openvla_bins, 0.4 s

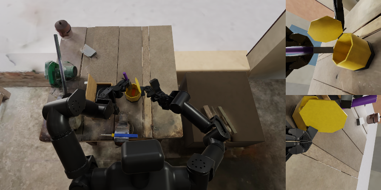R 29 -47 1264, -39 -34 85, 86 -47 21, 0. L -104 -90 1190, 43 -53 73, -89 -13 43, 18. Camera 1265, 0 -41 -91

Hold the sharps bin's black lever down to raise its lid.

128 128 128 128 128 128 0 118 128 124 128 128 128 0
